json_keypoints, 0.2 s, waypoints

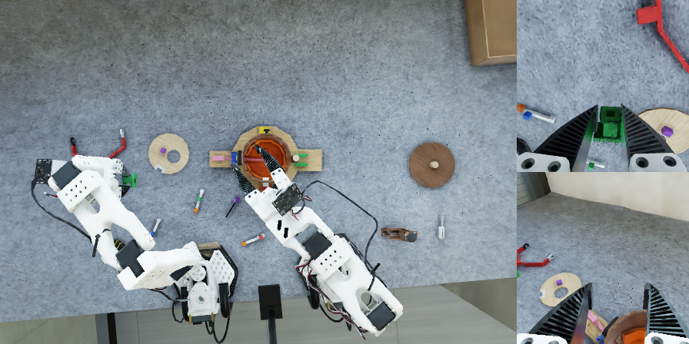R 178 8 132, 76 57 -31, 58 -81 -6, 33. L 179 232 53, -7 -8 -99, 98 -17 -5, 14. Camera 156 -9 696, 1 1 -100, -10 -100 -1
{"right": {"points": [86.5, -59.8, 168.9, 162.6, 29.9, 133.2, 193.6, -13.5, 130.2]}, "left": {"points": [187.2, 241.6, 172.3, 195.9, 229.5, 52.1, 162.4, 235.3, 53.9]}}

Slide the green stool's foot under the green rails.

{"right": {"points": [79.5, -38.6, 143.3, 143.9, 63.1, 117.8, 180.9, 24.0, 112.9]}, "left": {"points": [198.3, 182.8, 177.7, 192.0, 169.6, 58.2, 173.5, 177.0, 60.0]}}
